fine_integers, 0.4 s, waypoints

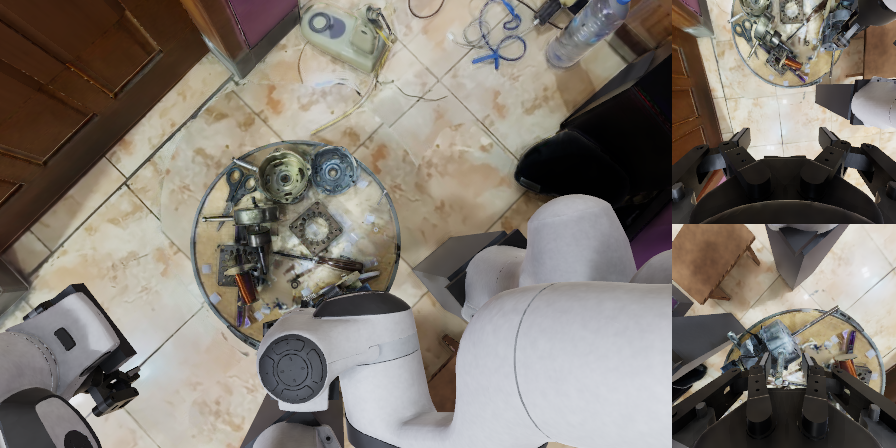R 173 52 130, -1 0 -100, 64 77 -1, 40. L 328 240 322, -2 -1 -100, -100 1 2, 85. Camera 237 -54 982, 4 -3 -100, -64 -77 0
17302,5175,13025,-10582,-29532,102,3968,32818,23953,32152,21961,-22100,-91,8493

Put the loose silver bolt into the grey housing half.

17140,4974,15319,-10568,-29541,82,3959,32816,23953,32150,21961,-22100,-91,4500
